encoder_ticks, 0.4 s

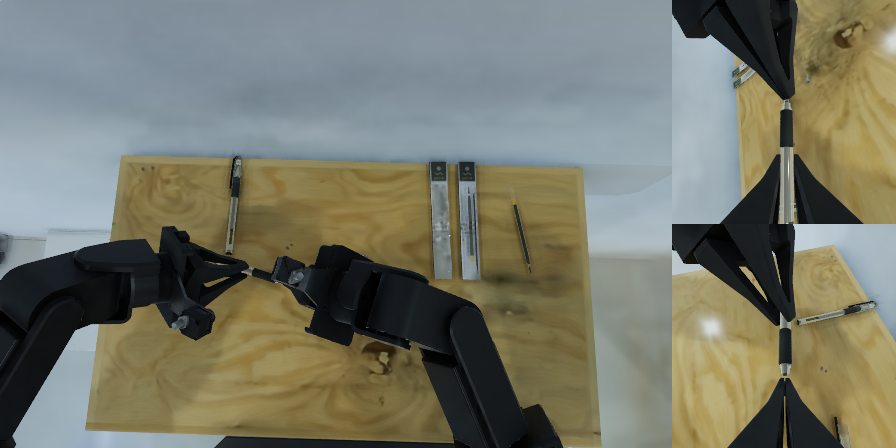R joints -29 2 25 -82 -32 45 68, 446 67 110, 21 71 -68, 96 -28 0, 0. L joints 39 -39 -41 85 -18 -59 21, 463 137 109, 19 -80 -57, -79 22 -57, 10. Camera 364 10 816, 22 1 -98, 2 -100 0
1723,2065,2334,1112,1685,2565,2816,0,2493,1605,1577,3020,1846,1382,2291,10

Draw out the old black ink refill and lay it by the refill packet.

1750,2142,2317,1050,1610,2578,2839,0,2496,1606,1575,3015,1846,1381,2294,0
